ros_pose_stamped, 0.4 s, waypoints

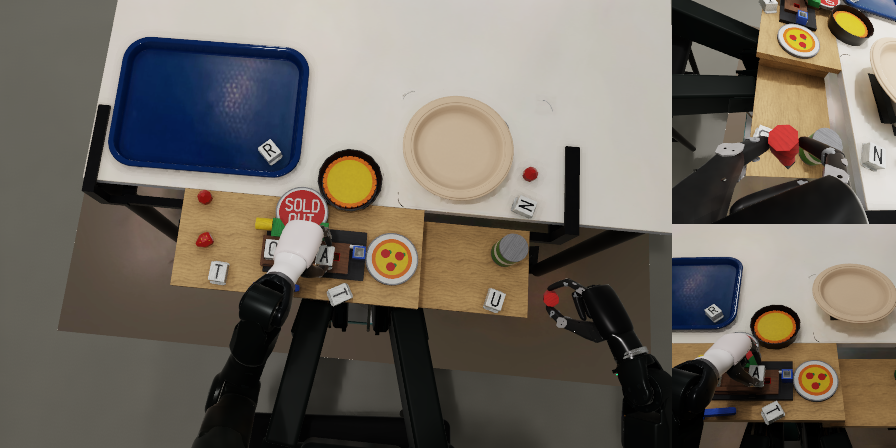R 371 -328 119, 18 71 -68, 96 2 27, 25, tips 0 100 182, 1 141 180, -8 100 123, -30 101 120, -51 110 120. L 418 94 75, -2 -50 -86, 100 -4 1, 36, tips 12 104 185, 12 155 185, 14 106 127, 37 110 123, 59 116 121. Camera 226 54 1233, 22 2 -98, 9 -100 0
right_pose: {position: {x: 0.3709, y: -0.3281, z: 0.1187}, orientation: {x: -0.606, y: -0.689, z: -0.354, w: 0.183}}
right_gripper: {position: 0.0246}
right_thumb: {thumb_x: -0.0002, thumb_y: 0.1004, thumb_z: 0.1821}
right_index: {index_x: 0.0010, index_y: 0.1405, index_z: 0.1797}
right_middle: {middle_x: -0.0079, middle_y: 0.1003, middle_z: 0.1234}
right_ring: {ring_x: -0.0297, ring_y: 0.1009, ring_z: 0.1200}
right_little: {little_x: -0.0513, little_y: 0.1100, little_z: 0.1200}
left_pose: {position: {x: 0.4175, y: 0.0937, z: 0.0747}, orientation: {x: 0.698, y: 0.667, z: -0.187, w: 0.182}}
left_gripper: {position: 0.0364}
left_thumb: {thumb_x: 0.0123, thumb_y: 0.1039, thumb_z: 0.1852}
left_index: {index_x: 0.0120, index_y: 0.1555, index_z: 0.1852}
left_middle: {middle_x: 0.0144, middle_y: 0.1057, middle_z: 0.1271}
left_ring: {ring_x: 0.0368, ring_y: 0.1102, ring_z: 0.1230}
left_little: {little_x: 0.0589, little_y: 0.1160, little_z: 0.1207}

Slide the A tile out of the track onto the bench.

right_pose: {position: {x: 0.3706, y: -0.3280, z: 0.1187}, orientation: {x: -0.606, y: -0.689, z: -0.353, w: 0.184}}
right_gripper: {position: 0.0094}
right_index: {index_x: 0.0010, index_y: 0.1407, index_z: 0.1798}
left_pose: {position: {x: 0.3932, y: 0.2570, z: 0.0866}, orientation: {x: 0.686, y: 0.680, z: -0.183, w: 0.182}}
left_gripper: {position: 0.0213}
left_thumb: {thumb_x: 0.0124, thumb_y: 0.1034, thumb_z: 0.1854}
